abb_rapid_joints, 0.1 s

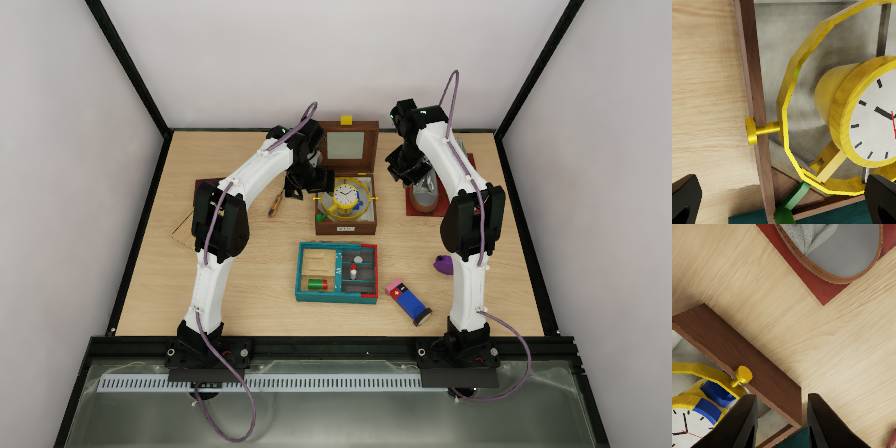R joints 15 124 121 -82 1 61, 422 -189 163, 10 1 -99, -71 -70 -8, 27. L joints -27 130 119 -68 13 -27, 411 46 115, 6 -27 -96, -5 -96 27, 89. Camera -179 -1 961, 50 -1 -86, 0 -100 1
T_ROB_R: MoveAbsJ [15.5,123.9,121.5,-82.4,0.6,61.2], vmax, fine, tool0;
T_ROB_R: g_MoveTo 26.8;
T_ROB_L: MoveAbsJ [-27.2,130.0,118.8,-68.0,12.8,-27.4], vmax, fine, tool0;
T_ROB_L: g_MoveTo 88.6;

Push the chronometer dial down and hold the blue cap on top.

T_ROB_R: g_MoveTo 26.4;
T_ROB_L: MoveAbsJ [-27.4,131.7,117.1,-61.9,14.0,-30.3], vmax, fine, tool0;
T_ROB_L: g_MoveTo 89.0;
